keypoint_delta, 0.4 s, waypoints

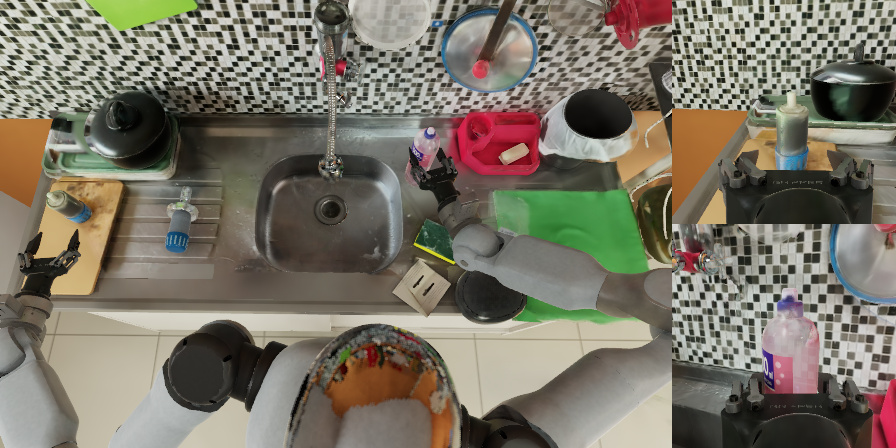R 212 898 540, -28 17 94, 96 0 28, 57. L -666 944 334, -8 27 96, 100 0 8, 84. Camera 1139, 0 94 35, 100 0 0

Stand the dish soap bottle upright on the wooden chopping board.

R496445488509500499465499493 L537447501554498475547498521
